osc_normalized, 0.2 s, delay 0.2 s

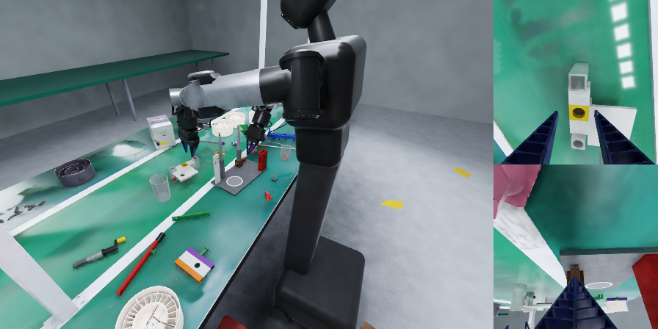R 319 -90 47, 6 57 -82, -99 13 2, 0. L 517 126 101, 12 -7 -99, -96 25 -14, 47. Camera -163 769 644, 41 -72 -56, -87 -50 0

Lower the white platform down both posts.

[0.005, -0.007, -0.004, -0.007, 0.001, -0.004, 1.00, 0.006, 0.003, -0.026, 0.015, -0.005, 0.004, 0.08]
